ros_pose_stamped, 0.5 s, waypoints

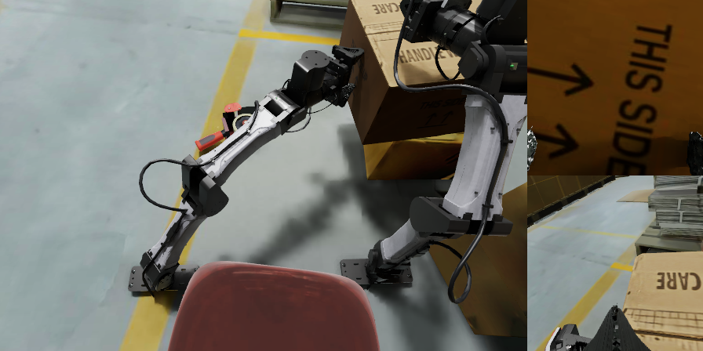R 406 -271 557, 92 35 -19, 32 -93 -19, 0. L 437 -229 375, 59 -80 -12, 19 0 98, 94. Camera -120 11 881, 46 0 -89, -3 -100 -1
right_pose: {position: {x: 0.4056, y: -0.2707, z: 0.5566}, orientation: {x: -0.770, y: -0.065, z: -0.610, w: 0.177}}
right_gripper: {position: 0.0000}
left_pose: {position: {x: 0.4370, y: -0.2288, z: 0.3751}, orientation: {x: 0.689, y: 0.289, z: 0.158, w: 0.646}}
left_gripper: {position: 0.0940}

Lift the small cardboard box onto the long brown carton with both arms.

right_pose: {position: {x: 0.3916, y: -0.2672, z: 0.5713}, orientation: {x: -0.752, y: -0.078, z: -0.636, w: 0.156}}
left_pose: {position: {x: 0.4298, y: -0.2458, z: 0.3744}, orientation: {x: 0.680, y: 0.268, z: 0.157, w: 0.664}}
